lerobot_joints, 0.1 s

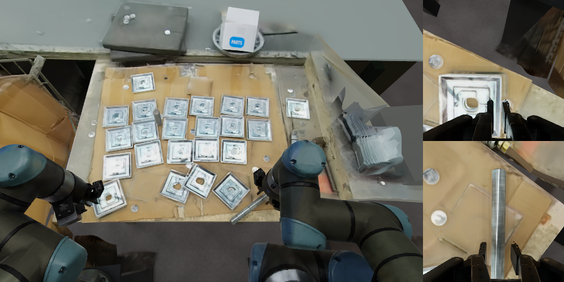R joints 79 -120 156 -127 -90 -130, 224 -212 37, 0 0 -100, -87 -50 0, 35. L joints 60 -119 154 -127 -91 -50, 254 306 50, 1 -2 -100, -35 94 -2, 13. Camera 74 1 752, 44 -8 -89, -10 -99 4
{"right_j1.pos": 78.9, "right_j2.pos": -119.9, "right_j3.pos": 156.4, "right_j4.pos": -126.9, "right_j5.pos": -90.0, "right_j6.pos": -130.3, "right_grip.pos": 39, "left_j1.pos": 60.1, "left_j2.pos": -119.2, "left_j3.pos": 154.2, "left_j4.pos": -126.9, "left_j5.pos": -91.3, "left_j6.pos": -50.0, "left_grip.pos": 15}

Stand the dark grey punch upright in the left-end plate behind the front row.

{"right_j1.pos": 79.0, "right_j2.pos": -127.2, "right_j3.pos": 150.7, "right_j4.pos": -114.1, "right_j5.pos": -90.0, "right_j6.pos": -130.3, "right_grip.pos": 39, "left_j1.pos": 60.0, "left_j2.pos": -120.1, "left_j3.pos": 150.5, "left_j4.pos": -122.6, "left_j5.pos": -91.2, "left_j6.pos": -50.1, "left_grip.pos": 15}
